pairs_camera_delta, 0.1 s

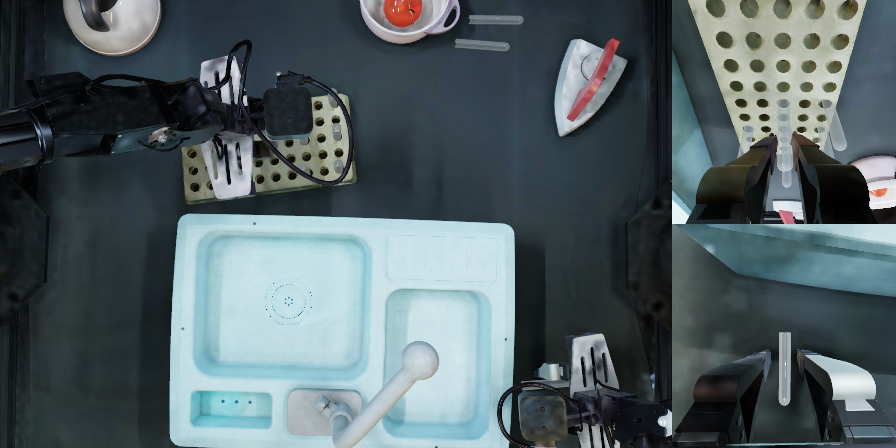R 264 209 852, -35 7 94, -9 -100 4, 25. L -81 -105 805, 42 -2 91, -11 -99 3, 8. Camera 875, 0 -4 -100

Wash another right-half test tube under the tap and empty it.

R: position x=+1 y=-10 z=+8 rotation rx=+1.2 ry=+0.4 rz=+0.5 grip=+1 | L: position x=-5 y=+1 z=+4 rotation rx=+0.6 ry=+5.9 rz=-1.1 grip=-8
